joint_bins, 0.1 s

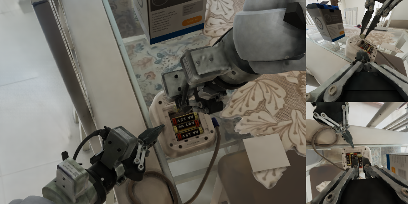R joints -104 -62 57 100 69 -15 -28, 544 -122 93, 31 25 -92, 94 5 33, 13. L joints 31 -56 18 -101 -38 16 16, 534 -83 56, 49 -84 -23, -86 -51 -1, 0. Camera 122 67 815, 52 -17 -84, -31 -95 0

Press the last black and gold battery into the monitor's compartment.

127 128 129 129 128 128 129 0 128 128 128 128 128 128 128 0
